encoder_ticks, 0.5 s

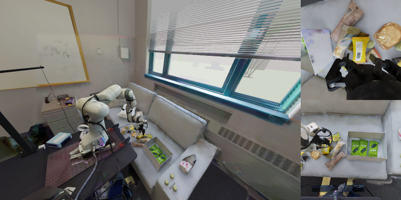R joints 26 77 -15 -100 -4 167 28, 496 39 64, -7 -28 -96, 5 96 -29, 76. Camera -73 -677 1075, 62 64 -45, 74 -67 6
2341,2919,1881,914,2001,3948,2364,76

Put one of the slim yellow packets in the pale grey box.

2314,2952,1897,956,2003,3936,2351,76
